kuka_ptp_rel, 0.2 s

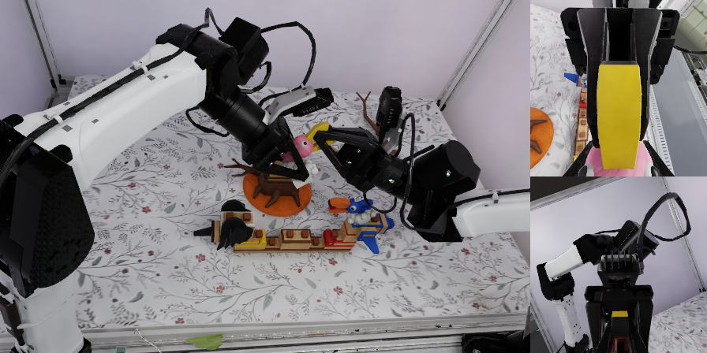R joints 54 102 53 71 -23 33, 253 28 331, 23 91 35, 92 -9 -38, 12. L joints -36 104 101 -65 54 35, 235 54 280, -29 -78 -55, -92 8 38, 42. Camera -122 206 699, 62 -18 -77, -10 -98 15

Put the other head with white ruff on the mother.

R: GRIP(35.3)
L: GRIP(29.5)
